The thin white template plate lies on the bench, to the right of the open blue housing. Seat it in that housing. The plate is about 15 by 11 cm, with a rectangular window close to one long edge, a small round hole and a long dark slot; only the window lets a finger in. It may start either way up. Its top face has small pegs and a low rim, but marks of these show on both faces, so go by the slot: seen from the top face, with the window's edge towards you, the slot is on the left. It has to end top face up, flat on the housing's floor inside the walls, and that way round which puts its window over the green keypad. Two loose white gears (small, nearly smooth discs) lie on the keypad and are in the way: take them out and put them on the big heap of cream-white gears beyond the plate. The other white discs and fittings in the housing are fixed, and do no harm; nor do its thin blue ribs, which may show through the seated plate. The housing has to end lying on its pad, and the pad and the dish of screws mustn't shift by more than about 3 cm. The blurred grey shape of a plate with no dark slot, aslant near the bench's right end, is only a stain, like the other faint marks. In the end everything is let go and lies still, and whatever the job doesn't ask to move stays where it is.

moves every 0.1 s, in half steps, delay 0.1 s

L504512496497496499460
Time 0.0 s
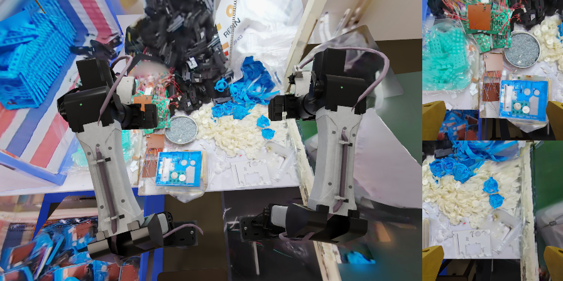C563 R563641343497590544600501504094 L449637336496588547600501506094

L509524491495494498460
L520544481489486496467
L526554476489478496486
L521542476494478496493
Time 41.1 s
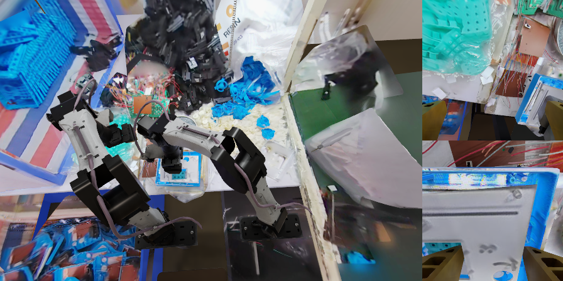C563 R472701328501600500500500600054 L426675334510598517593485532093

R487482513505500506490 L501494502
R487482513505500506490 L501494502
R487482513505500506490 L501494502
R487482513505500506490 L501494502
R487482513505500506490 L501494502
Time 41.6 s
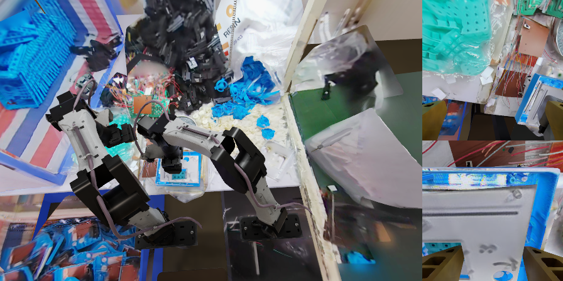C563 R472701328501600500500500600054 L426675334511598518593484532093

R487482513505500506490 L501494502
R488482513505500506490 L501496502
R492488511 L500496500
R495492507 L500496500
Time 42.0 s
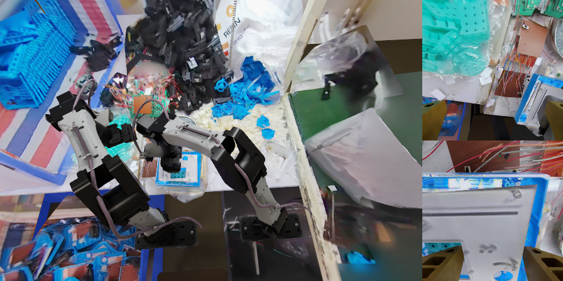C563 R471700329499600501500499600054 L426675334511598518593483532093

R496492506 L500496500
R496492506 L500496500
R496492506 L500496500
R496492506 L500496500
R496492506 L500496500
R496492506 L500496500
R498492505 L500496500
R498494505
R500494504
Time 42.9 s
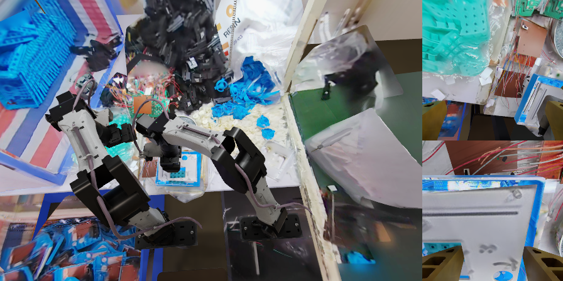C563 R470700329499600502500498600054 L426675335511598518593483532093

R500494504
R502496504
R502496504
R501500502501500497490
R503506501
R505514497497500495490
R509524496496500491490
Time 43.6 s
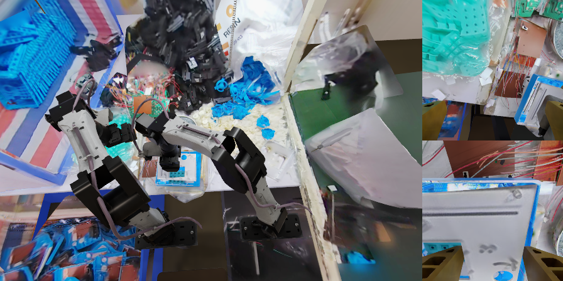C563 R470699330498600502500498600054 L426675335511598519593484531093

R509524496496500491490
R508526494496500491490
R508522494496500491490
R508522494496500491490
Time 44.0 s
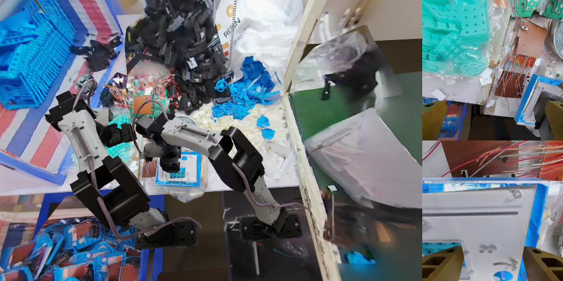C563 R470702329500600501500499600054 L426675335511598519593484531093

R508524494496500491490
R509524491496500491490
R508520494496500493490
R508514494496500493490
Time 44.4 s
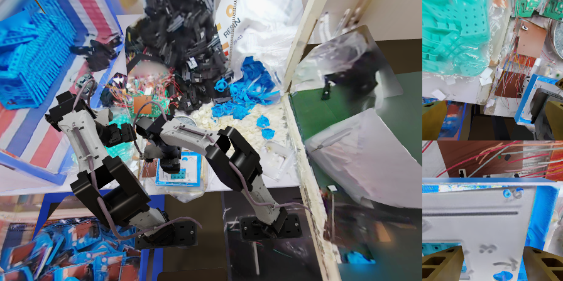C563 R470704329502600500500500600054 L426675335511598519593484531093

R508514494496500493490
R508512494497500495490
R508512494
R508512494497500495490
R508512494497500495490
R508512494497500495490
R508512494497500495490
R508512494497500495490
R508512494497500495490
R508512494497500495490
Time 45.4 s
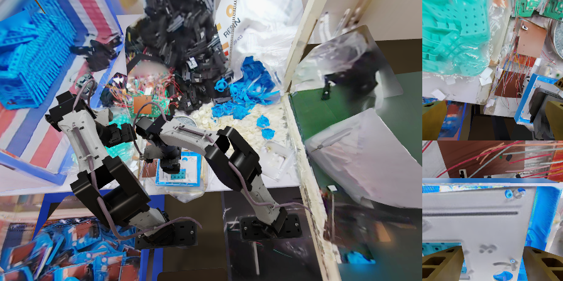C563 R470704329502600499500501600054 L426675335511598519593484531093

R507508496
R508508498
R506506499
R506506499
R506506499
R506506499
R506506499
R506506499
R506506499
R506506499
R506506499
R506506499
R506504499
R505504497499502498514
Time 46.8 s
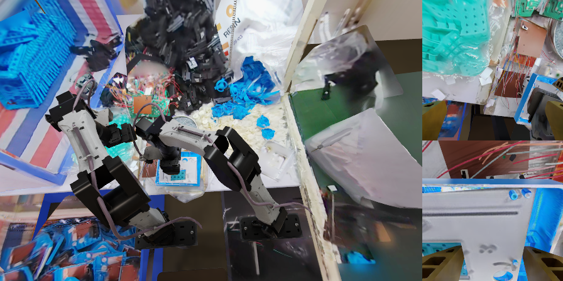C563 R470705328503600499499501600054 L426675335511598519593484531093

R504504498499500498505
R504504498
R504504498
hold
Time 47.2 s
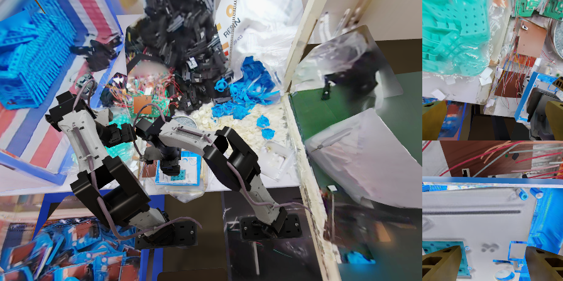C563 R470705328503600498499502600059 L426675335511598519593484531093

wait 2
R493470508504502504500
R480440514508502512500
R480418514509500513500
R475400517511500517500
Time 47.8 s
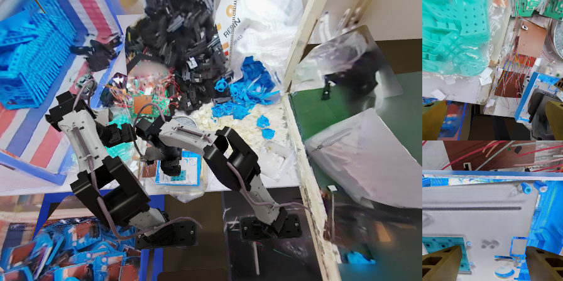C563 R471704328505600498500502600059 L426675335511598519593484531093

R483388511509500513500
R488378508507500510500
R488392508507500510500
R487414509507500510500
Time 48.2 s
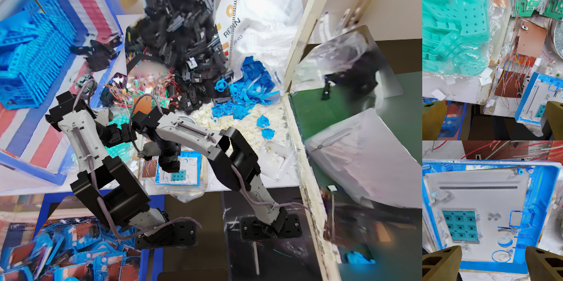C563 R472693327508600496500504600059 L426675335511598519593484531093

R488442508507500510500
R487458509507500510500
R487466509505500511500
R487466509505500511500
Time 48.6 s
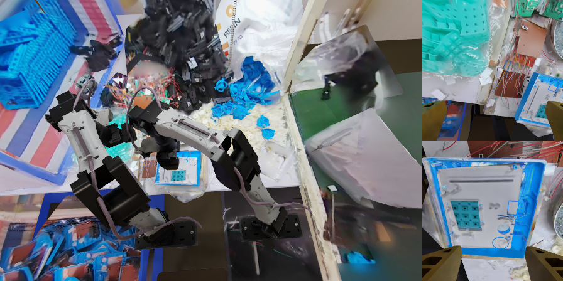C563 R472688327509600496500504600059 L426675335511598519593484531093

R485468510505500511500
R487470509507500510500
R487470509507500510500
R487472509507500510500
